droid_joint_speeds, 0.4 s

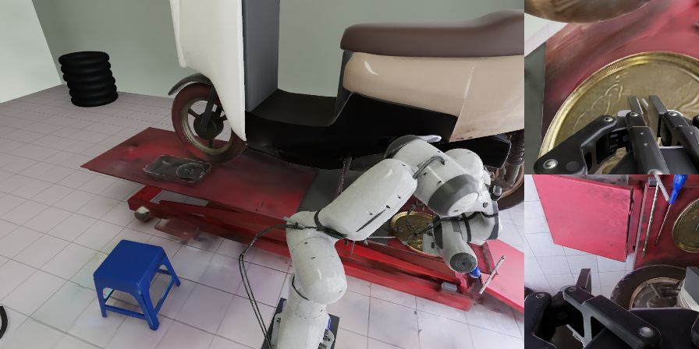R joints -3 -63 -7 -160 -3 125 -7, 348 -382 397, 49 1 -87, 0 100 2, 89. L joints -61 38 15 -114 116 139 57, 562 -84 59, 91 -3 -42, -26 -82 -52, 16. Camera -527 258 900, 78 31 -54, 37 -93 0

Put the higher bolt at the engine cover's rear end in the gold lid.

[0.00, 0.00, 0.00, 0.00, 0.00, 0.00, 0.00, 0.00, -0.23, -0.18, 0.04, -0.02, -0.16, -0.27, 0.83, 0.82]
